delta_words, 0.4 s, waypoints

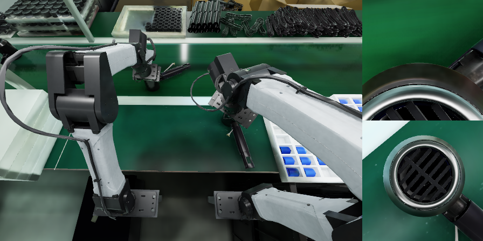R 175 435 265, 31 89 34, 76 -2 -65, 98. L -154 512 501, 5 89 45, 99 0 -12, 74. Camera 574, -1 89 46, 100 2 0

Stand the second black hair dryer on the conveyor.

R right 1 tipaway 0 open 1 L left 6 down 3 away 3 tipaway 1 close 35
